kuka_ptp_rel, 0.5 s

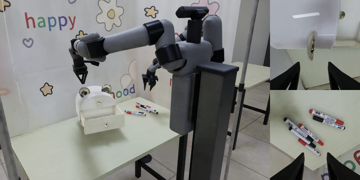R joints -85 42 -103 -90 -15 -8 -40, 430 -159 189, 17 7 -98, 57 81 15, 35. L joints -63 50 -50 -80 -8 0 -86, 524 262 310, -3 -8 -100, -96 29 0, 43. Camera -587 808 694, 72 -61 -34, -64 -76 0

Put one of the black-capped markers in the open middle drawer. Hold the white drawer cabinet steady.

R: PTP_REL {A1 6.21, A2 -4.96, A3 -3.58, A4 10.87, A5 -20.84, A6 -12.79, A7 11.40}
R: GRIP(35.5)
L: PTP_REL {A1 -2.41, A2 -0.88, A3 -3.30, A4 1.95, A5 1.63, A6 -0.41, A7 1.05}
L: GRIP(44.5)
